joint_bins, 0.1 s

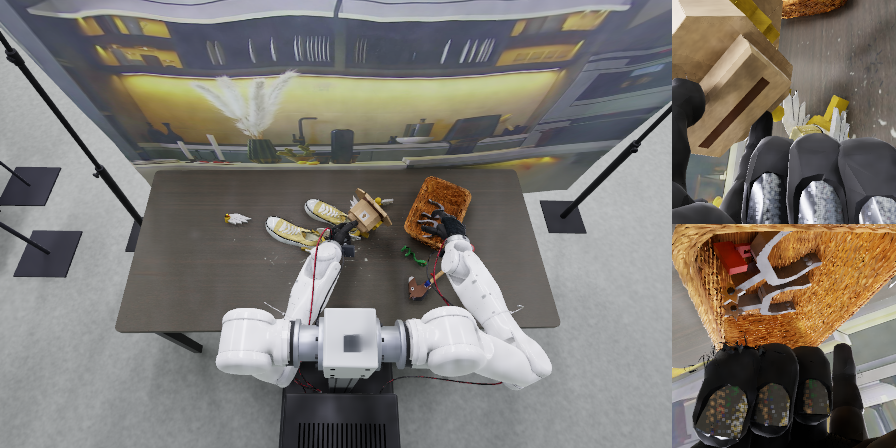R joints -105 -37 83 -107 -19 26 0, 474 -324 157, 43 69 -59, -80 59 10, 56, tips -19 -121 208, -10 -188 202, 2 -128 109, 15 -127 98, 24 -125 89. L joints 95 -94 -64 -104 -22 44 28, 458 -53 175, 65 -74 20, 36 6 -93, 41, tips -22 133 195, -12 179 190, -18 123 105, -6 123 92, 0 126 80. Camera -151 42 1347, 47 -2 -88, 0 -100 2

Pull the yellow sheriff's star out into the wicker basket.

122 120 132 131 132 115 118 163 128 128 128 128 128 128 128 128 128 128 128 128 128 128 128 128 128 128 128 128 128 128 0 128 128 128 128 128 128 128 128 128 128 128 128 128 128 128
